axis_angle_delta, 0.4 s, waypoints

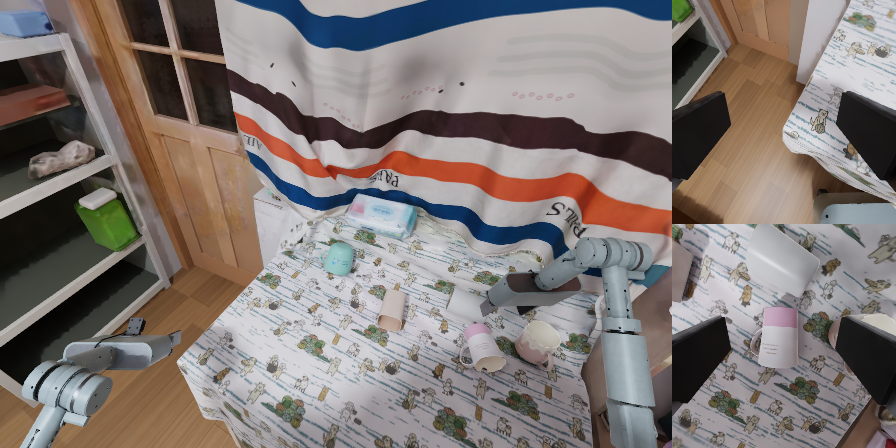R 587 -447 189, 30 1 -95, 2 -100 0, 88. L 544 396 147, 66 -1 -75, -2 -100 -1, 88. Base. Camera 121 -1 851, 77 -4 -64, -3 -100 3

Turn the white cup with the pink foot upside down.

right position: 0.1 -0.3 -0.6; rotation: -0.21 0.95 -0.21 1.7
left position: 0.0 0.0 0.0
base: 0.1 0.0 0.1
